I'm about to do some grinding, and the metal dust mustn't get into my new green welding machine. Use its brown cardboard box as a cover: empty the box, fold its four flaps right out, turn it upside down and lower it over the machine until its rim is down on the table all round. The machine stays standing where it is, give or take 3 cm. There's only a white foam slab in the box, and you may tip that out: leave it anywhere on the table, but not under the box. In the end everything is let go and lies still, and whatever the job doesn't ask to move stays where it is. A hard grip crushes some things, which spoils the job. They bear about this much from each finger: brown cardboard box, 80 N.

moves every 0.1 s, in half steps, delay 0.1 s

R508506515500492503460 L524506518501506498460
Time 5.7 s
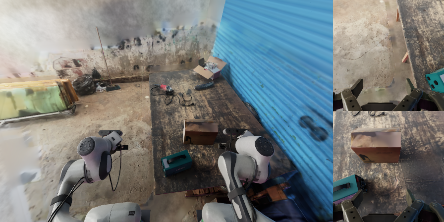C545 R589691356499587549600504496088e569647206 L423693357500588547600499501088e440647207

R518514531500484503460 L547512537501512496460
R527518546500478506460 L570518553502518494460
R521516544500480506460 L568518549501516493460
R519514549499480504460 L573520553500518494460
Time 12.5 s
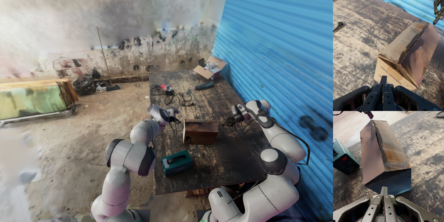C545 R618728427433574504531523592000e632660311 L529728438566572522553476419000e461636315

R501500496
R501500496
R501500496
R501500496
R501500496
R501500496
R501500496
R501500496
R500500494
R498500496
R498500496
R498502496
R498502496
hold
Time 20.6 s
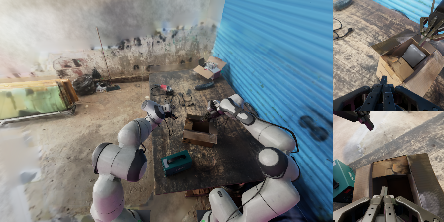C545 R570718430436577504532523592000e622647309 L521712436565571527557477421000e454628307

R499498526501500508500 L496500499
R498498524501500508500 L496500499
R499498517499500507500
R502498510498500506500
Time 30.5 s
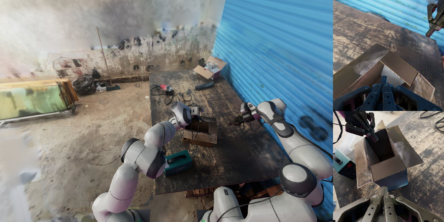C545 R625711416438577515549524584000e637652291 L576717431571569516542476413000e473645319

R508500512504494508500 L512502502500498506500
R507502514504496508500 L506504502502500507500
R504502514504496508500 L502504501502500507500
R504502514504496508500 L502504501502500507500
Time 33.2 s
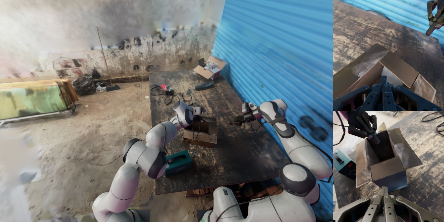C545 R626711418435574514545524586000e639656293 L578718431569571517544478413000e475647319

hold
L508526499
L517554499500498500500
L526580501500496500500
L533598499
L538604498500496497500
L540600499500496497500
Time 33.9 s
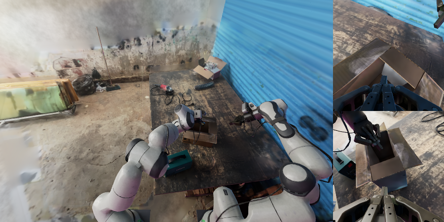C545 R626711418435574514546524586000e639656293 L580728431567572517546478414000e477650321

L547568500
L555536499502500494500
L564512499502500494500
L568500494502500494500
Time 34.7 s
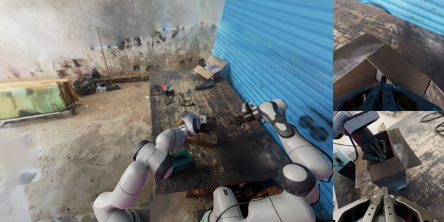C545 R626711418435574515546523586000e639656293 L592738429568571519547478414000e483659323

L512468502
L514466496
L516462490
L519460487
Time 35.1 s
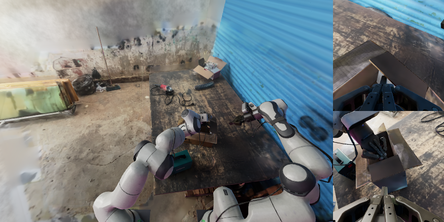C545 R626711418434574515546524586000e639656293 L593733431569570520548478415000e483659323

L521462484
L523466482
L524468484
L527472483
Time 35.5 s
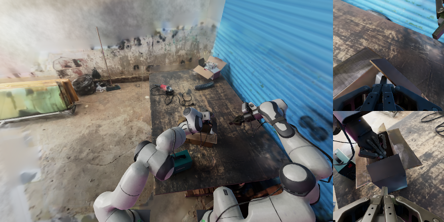C545 R626711418434574515546524586000e639656293 L596728430569570520548478415000e484658322

L530476483
L533480486
L537484487
L539488488
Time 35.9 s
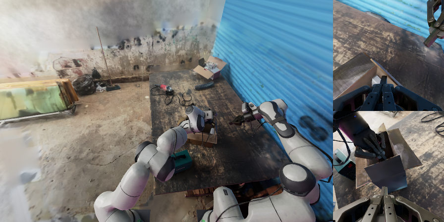C545 R626711418434574515546524586000e639656293 L600723428569570520548478415000e485659321

L557496488
L574502486
L585520485
L590536486
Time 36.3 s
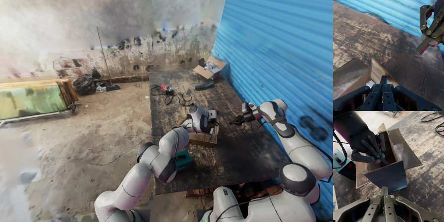C545 R626711418434574515546524586000e639656293 L607721426568570520548477415000e488662321

R482502506 L539524494
R465502510 L489504501500504500500
R450502516 L441480508498504499500
R452500514 L435468506
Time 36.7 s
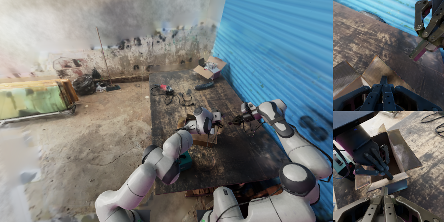C545 R624712419434574515546524586000e639656293 L613725426568570520548477415000e491668321

R449496517 L421460494497504497500
R446496517 L417460480494506495500
R444496521 L412460471494508495500
R452496517 L425468468494508495500
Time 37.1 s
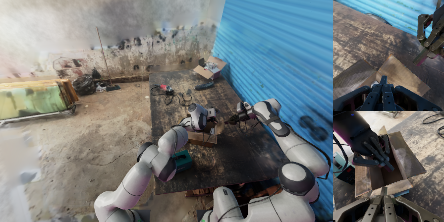C545 R617712421434574515546524586000e638655294 L602719431568570521549477416000e486661322

R466508513 L421474470492508494500
R479518509 L418478470489508491500
R489528507 L410480474487508487500
R495526506 L422486474489508488500
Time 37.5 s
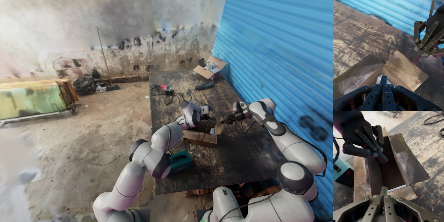C545 R611713422434574515546524586000e637654295 L591715432570569519548474416000e479652321

R502536504 L418484476487510487500
R507542504 L418484476487510484500
R512550505 L413482479486510483500
R512544505 L427484478489508485500
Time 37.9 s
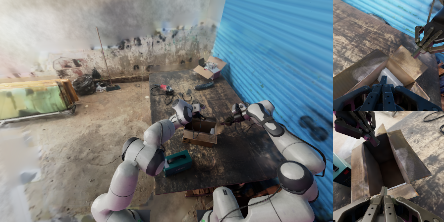C545 R612718422435574515547525585000e637654295 L578713433574566514545467417000e471647322

R513546506e523538506 L426484480489508483500
R512548507 L426484480488508480500
R516556509504496501500 L419486482487508478500
R514550509504496501500 L432488482490506481500
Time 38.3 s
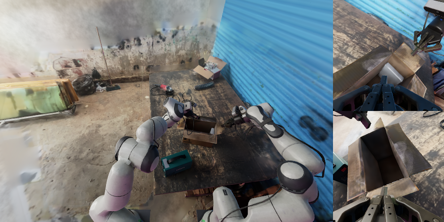C545 R614724421435575514548525584000e638656294 L566712435578562509542460419000e465644323

R516554509504496501500 L429484485490506481500
R516556509507494501500 L429482485488506480500
R516560509506494500500 L422480487488508477500
R514552509506494500500 L436480486491506479500
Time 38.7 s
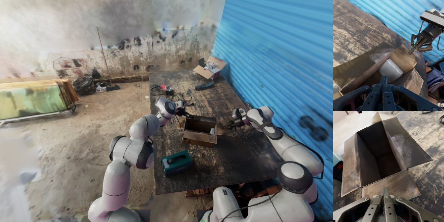C545 R617730421435575515548526584000e640659294 L553712437581558504538452421000e458643325

R522532508512490507540 L434488489491506477540
R530514507521486515540 L434494489489506475540
R539502507526486519540 L435500490489506475540
R549492507529486524540 L427504496488504474540
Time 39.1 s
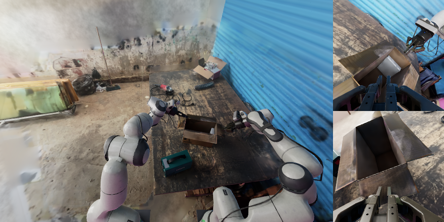C545 R619735420433573516546523586021e642662294 L541712438585552499533444424020e452643327

R549484504530484530540 L426508504488504471540
R543478505530484533540e542600496 L434508504489504473540
R540478508531484534536e537606502 L434510510489504470535
R540478508533482535524 L434510513489504470522
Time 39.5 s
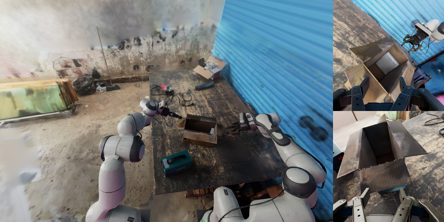C545 R627734418426565519539517591070e646669291 L527714439589545494528436429072e446645330

R535482508530484533511 L442506516490504471509
R530496507529484534500 L452522520490504468500
R526510509529484534500 L464538522487504466500
R519518511528486532500 L474550522487504466500
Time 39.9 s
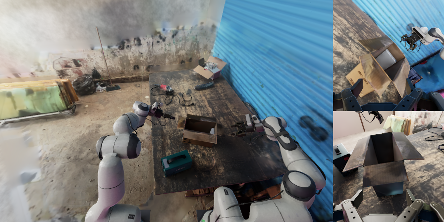C545 R632733417418553521531510595088e650679291 L515719439593536489521428434088e440650335

R508534515525488529500 L493564520489504467500
R497544519521490525500 L509572521491504467500
R490550518519490521500 L521574518493502468500
R490540515514492517500 L524550518496502473500
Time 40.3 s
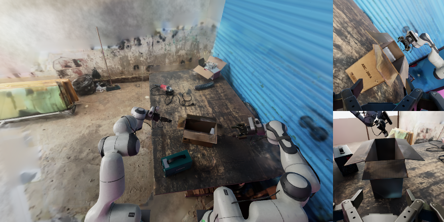C545 R635738417412542522526503597088e651688293 L511732440595526485512420441088e436661342

R490544512513492516500 L524548518496500473500
R491550511514490514500e489548538 L523548516495500472500
R491558508514490514500e487546541 L521558515493500471500
R492550509511492512500 L517546514496500473500
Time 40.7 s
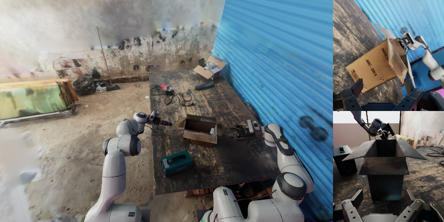C545 R633743418409535522524499597088e651694295 L513743440597518482506416446088e435673347

R483550511511492512500 L527550515496500473500
R471550512511492512500 L535550514495498472500
R466552513513492513500 L544550513493498474500
R447552516511494512500e490532528 L562538510496498476500
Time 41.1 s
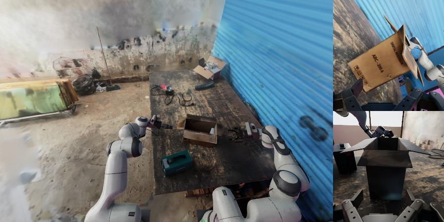C545 R631750418408532521521496598088e650697298 L515754440598510481499414450088e435686350

R436546520509496511500e491520524 L573522506497498479500
R432540522508496506500 L577504505499498483500
R446526515506496502500 L563490506500498487500
R450516510504496501500 L556484508501496490500
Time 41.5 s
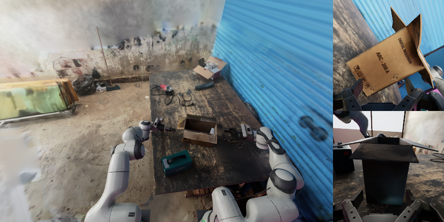C545 R624756421406527521520494598088e649700300 L523761439598503479493413452088e437696351

R458512507 L548484511501494493500
R461512503e498484506 L545486512501494493500
R462510502e496482507 L545486509500494494500
R466514500 L542488509500494494500
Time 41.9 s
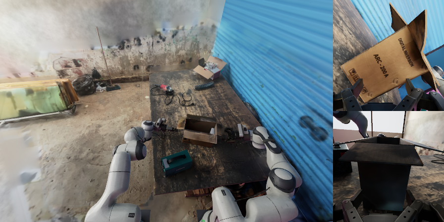C545 R618757423405525521520494598088e649700301 L528760438598503479492413452088e440697351

R469514500 L540488508501494493500
R470510501 L538486508501494493500
R470510501 L538486508501494493500
R473512501 L535488508501494493500
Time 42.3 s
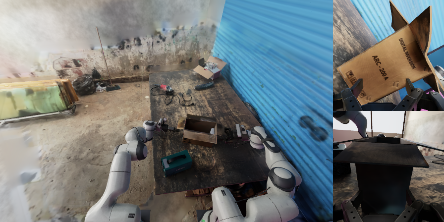C545 R615758423405525521520494598088e649698301 L531760438598503479492413452088e441696351

R478510498e495482509 L531488510501494493500
R484510497e495482509 L525488511501494493500
R490510497 L521488512501494493500
R491508498501496496500 L518488513501494493500
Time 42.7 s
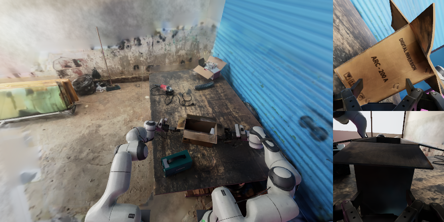C545 R613758423405524521520494598088e649697301 L533760437598503478492413452088e442696351

R490508499 L518488513501494493500
R490508499 L516492509500494494500
R490508499 L512498505
R493504499 L507500501
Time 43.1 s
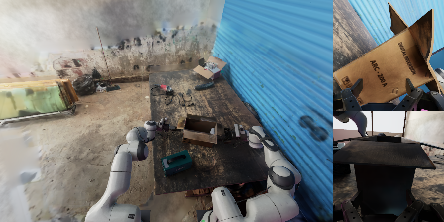C545 R612759423405525520519494598088e649696302 L535759439598501481491413452088e443697351

hold
hold
hold
hold
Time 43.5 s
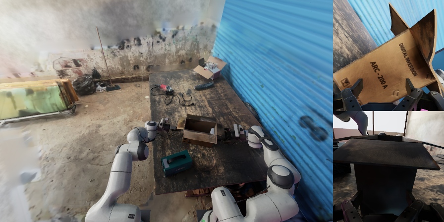C545 R612759423405526520518493598088e648696303 L536759439598500481491413452088e443697351

hold
hold
hold
hold
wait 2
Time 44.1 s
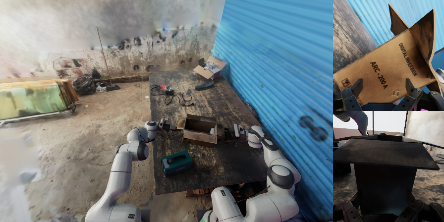C545 R612759423405526520519493598088e648696303 L536759439598500482491413451088e443697351

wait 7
R493500502502502501500 L509498502502504501500
R486500501502504501500 L520498504
R479502500502506501500 L530498507502508501500
R476500498500508500500 L539502509500510503500
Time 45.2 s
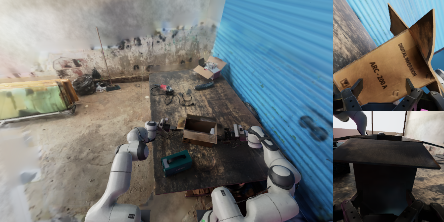C545 R611760423406526521520493598088e649696302 L536758439598499482490413451088e443697351

R474496499 L539506507500510503500
R476494498500502500500 L536512501499508502500
R476492501 L531518494497508503500
R476492504 L526516493497508503500
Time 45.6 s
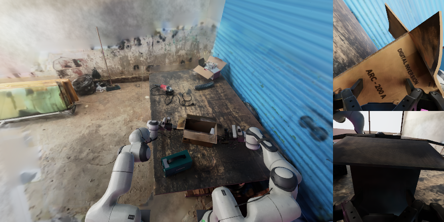C545 R607760423406525524523493597088e649695300 L542757440598499480489414451088e446700350

R476494506500498500500 L525514495497506503500
R478494508 L527512496497506503500
R463494510500494503500 L540512489497508503500
R444494513500492506500 L557512485497510503500
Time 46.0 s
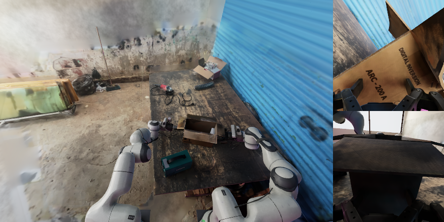C545 R606760424406525524523493597088e649695300 L543757440598498480488414451088e447702350

R444460508492492509500 L555480478489510504500
R442426504485492511500e490466515 L551448470482510506500
R441416502470490517500e487466525 L548440467467510509500
R441416502459490521500 L548438465456508512500
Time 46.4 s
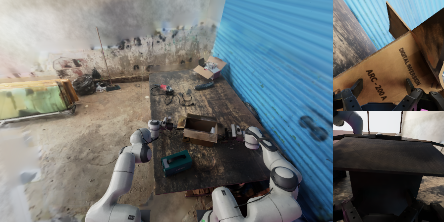C545 R606757424406524524524496597088e649693300 L543755441598498480489412454088e447702350

R438434503449490523500 L544456464446508515500
R437452507447490526500 L541472464443506515500
R436468511446490527500 L540488468442504516500
R436478517446490527500 L540496471440504515500
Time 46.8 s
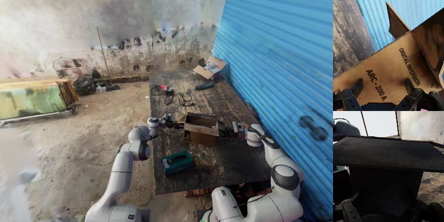C545 R605749423404521520524520595088e648689301 L542747440598498479493403476088e446695350

R436482520447492526500 L540500474442502514500
R438482521447492526500 L540500474442502514500
R438484521445494525500 L540500474442502514500
R438484521445494525500 L542498472442504516500
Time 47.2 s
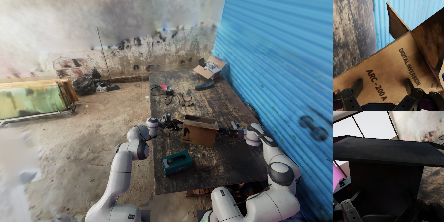C545 R603748423403515517522547586088e647690304 L540748440598499481499400504088e444692350

R438486521445494525500e481530541 L542496472442504516500
R438486521445494525500e482530537 L542496472442504516500
R438488521447496526500 L542496472442504516500
R439490522447498526500 L540496471442504516500
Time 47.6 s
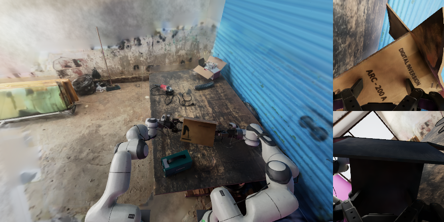C545 R601748422402511515518570569088e646690306 L539748440599500483506405531088e443690350

R439492522447498526500 L541496469442504516500
R439494522447498526500 L541496469442504516500
R439494520445500525500 L543496471442504516500
R441494518447500523500 L544494469443506518500
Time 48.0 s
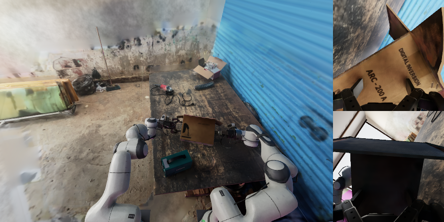C545 R600748423402505517513587547088e646691307 L537749440599503484511418556088e443688350

R440490515445500522500 L546490470443506518500
R441486511445498519500 L546486470442506519500
R441478508445498516500 L548480470444506521500
R442470504446498515500e496472499 L551474470444506523500
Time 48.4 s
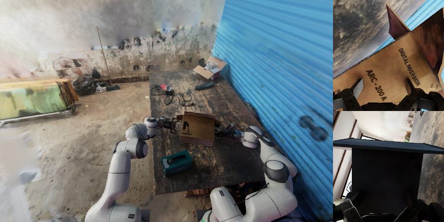C545 R599747425402500522504597522088e646691306 L536748440599504484515437576088e443686350

R445462501446500515500e498458493 L551468470445504525500
R444456498446500512500 L553464468447504529500
R444456495446500512500 L551464467447504532500
R443458494445500509500 L550468466448504534500
